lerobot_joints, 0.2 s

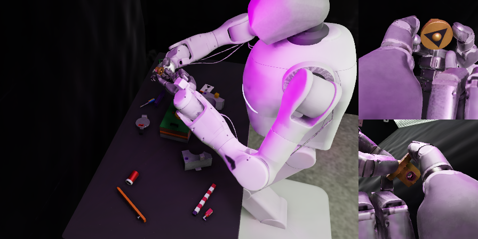R joints 67 -30 13 58 21 41 -23, 511 -13 288, -29 78 55, -32 -62 72, 36, tips -51 -71 201, -49 -117 200, -28 -77 98, -6 -78 91, 12 -85 82. L joints 30 -30 56 105 78 -40 -8, 500 -4 288, 84 -41 35, -34 -91 -23, 52, tips -53 67 198, -51 128 199, -26 79 99, -6 81 93, 13 87 83. Camera 227 890 994, 16 -67 -72, -97 -22 0
{"right_j1.pos": 67.4, "right_j2.pos": -29.5, "right_j3.pos": 13.4, "right_j4.pos": 58.4, "right_j5.pos": 20.7, "right_j6.pos": 41.0, "right_j7.pos": -23.1, "right_grip.pos": 39, "right_thumb_x.pos": -51.1, "right_thumb_y.pos": -70.8, "right_thumb_z.pos": 201.2, "right_index_x.pos": -48.6, "right_index_y.pos": -116.5, "right_index_z.pos": 200.3, "right_middle_x.pos": -28.0, "right_middle_y.pos": -77.1, "right_middle_z.pos": 98.0, "right_ring_x.pos": -6.4, "right_ring_y.pos": -77.6, "right_ring_z.pos": 91.5, "right_little_x.pos": 12.3, "right_little_y.pos": -84.7, "right_little_z.pos": 81.7, "left_j1.pos": 30.0, "left_j2.pos": -29.6, "left_j3.pos": 55.9, "left_j4.pos": 105.1, "left_j5.pos": 77.8, "left_j6.pos": -40.1, "left_j7.pos": -7.8, "left_grip.pos": 54, "left_thumb_x.pos": -52.7, "left_thumb_y.pos": 66.7, "left_thumb_z.pos": 198.4, "left_index_x.pos": -51.1, "left_index_y.pos": 128.2, "left_index_z.pos": 198.6, "left_middle_x.pos": -26.3, "left_middle_y.pos": 79.3, "left_middle_z.pos": 99.1, "left_ring_x.pos": -6.1, "left_ring_y.pos": 81.5, "left_ring_z.pos": 93.5, "left_little_x.pos": 12.8, "left_little_y.pos": 86.6, "left_little_z.pos": 83.1}

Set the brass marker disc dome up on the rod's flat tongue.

{"right_j1.pos": 67.4, "right_j2.pos": -29.5, "right_j3.pos": 13.4, "right_j4.pos": 58.4, "right_j5.pos": 20.7, "right_j6.pos": 41.0, "right_j7.pos": -23.1, "right_grip.pos": 0, "right_thumb_x.pos": -51.2, "right_thumb_y.pos": -70.6, "right_thumb_z.pos": 201.2, "right_index_x.pos": -48.7, "right_index_y.pos": -116.8, "right_index_z.pos": 200.4, "right_middle_x.pos": -28.0, "right_middle_y.pos": -77.1, "right_middle_z.pos": 98.0, "right_ring_x.pos": -6.4, "right_ring_y.pos": -77.6, "right_ring_z.pos": 91.5, "right_little_x.pos": 12.3, "right_little_y.pos": -84.7, "right_little_z.pos": 81.7, "left_j1.pos": 30.6, "left_j2.pos": -29.1, "left_j3.pos": 55.7, "left_j4.pos": 104.6, "left_j5.pos": 77.8, "left_j6.pos": -40.4, "left_j7.pos": -7.7, "left_grip.pos": 56, "left_thumb_x.pos": -52.5, "left_thumb_y.pos": 67.3, "left_thumb_z.pos": 198.3, "left_index_x.pos": -50.8, "left_index_y.pos": 127.5, "left_index_z.pos": 198.6, "left_middle_x.pos": -26.3, "left_middle_y.pos": 79.3, "left_middle_z.pos": 99.1, "left_ring_x.pos": -6.1, "left_ring_y.pos": 81.5, "left_ring_z.pos": 93.5, "left_little_x.pos": 12.8, "left_little_y.pos": 86.6, "left_little_z.pos": 83.1}
